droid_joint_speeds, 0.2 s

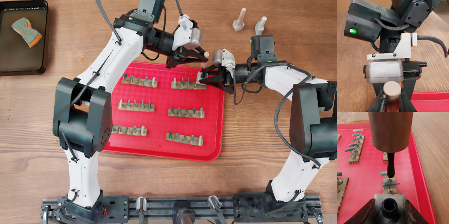R joints 4 114 61 -12 -64 -59, 373 -84 83, 14 91 -40, 98 -18 -5, 27. L joints -21 123 101 -43 67 61, 383 -66 191, -19 -92 -35, -98 19 4, 13. Camera 20 34 891, 29 -1 -96, -3 -100 0

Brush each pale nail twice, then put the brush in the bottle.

[0.00, 0.00, 0.00, 0.01, 0.00, 0.01, 1.00, -0.01, 0.02, -0.08, 0.06, 0.04, 0.08, 1.00]
